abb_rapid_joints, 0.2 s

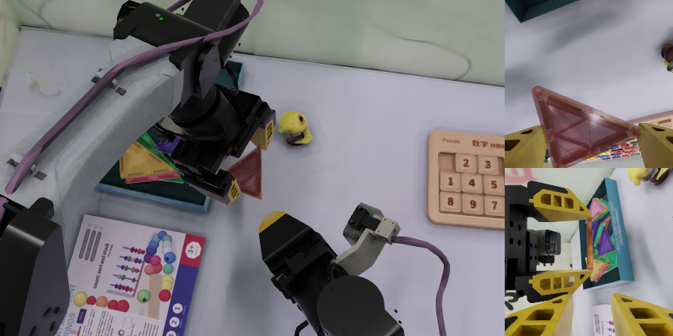R joints 47 62 15 26 11 78, 247 -10 132, 77 54 -35, -11 -42 -90, 26. L joints -20 111 90 -68 24 -87, 324 36 112, -12 -40 -91, 92 -39 5, 61. Camera 56 -2 817, 35 4 -94, 11 -99 0
T_ROB_R: MoveAbsJ [47.1,62.3,15.5,26.0,11.2,78.1], vmax, fine, tool0;
T_ROB_R: g_MoveTo 25.8;
T_ROB_L: MoveAbsJ [-20.2,110.9,90.2,-67.7,24.4,-87.0], vmax, fine, tool0;
T_ROB_L: g_MoveTo 60.9;

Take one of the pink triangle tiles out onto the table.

T_ROB_R: MoveAbsJ [46.7,67.4,17.1,29.1,11.0,77.7], vmax, fine, tool0;
T_ROB_R: g_MoveTo 17.2;
T_ROB_L: g_MoveTo 54.2;
